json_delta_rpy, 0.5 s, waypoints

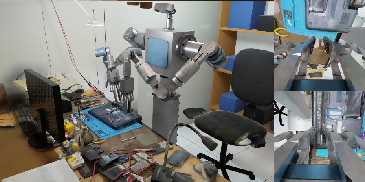R 252 -239 91, -3 28 -96, 99 11 0, 23. L 347 40 124, 0 0 -100, -98 -22 0, 26. Camera 1094 1239 773, -53 -78 -34, -83 56 0

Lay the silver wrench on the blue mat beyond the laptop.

{"right": {"grip": 0.26}, "left": {"position": {"x": 24.5, "y": 36.5, "z": -42.7}, "rotation": {"roll": -1.9, "pitch": -1.9, "yaw": 28.2}, "grip": 0.30}}
